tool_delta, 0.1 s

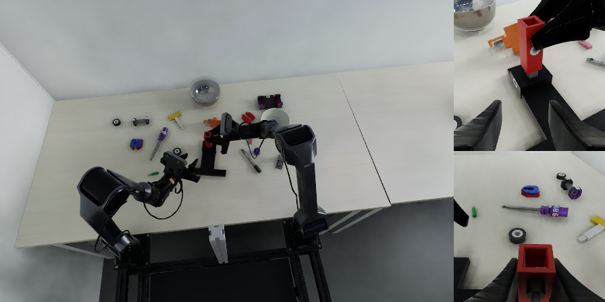R -83 893 546, -93 35 8, 8 -1 100, 26. L -155 900 447, 42 44 79, 87 6 -49, 41. Camera 998, -1 88 47, 100 1 0

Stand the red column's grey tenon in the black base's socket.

R493500503500500500474 L500500500500500500501
